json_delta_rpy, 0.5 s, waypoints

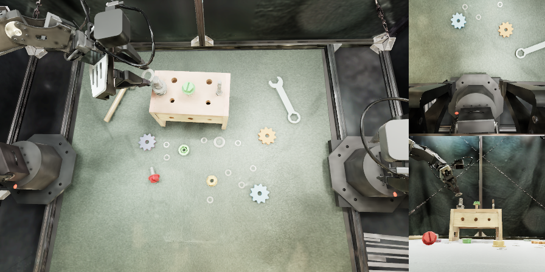R 2 -336 258, 1 20 -98, 100 0 1, 58. L 193 113 220, 11 -64 -76, 99 14 3, 30. Camera -58 -45 645, 25 5 -97, 2 -100 -5

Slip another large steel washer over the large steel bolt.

{"right": {"position": {"x": 0.1, "y": 0.0, "z": 0.1}, "rotation": {"roll": 0.1, "pitch": 0.0, "yaw": 0.0}}, "left": {"position": {"x": -1.4, "y": -4.2, "z": -6.1}, "rotation": {"roll": 0.4, "pitch": 0.9, "yaw": -0.2}, "grip": 0.34}}
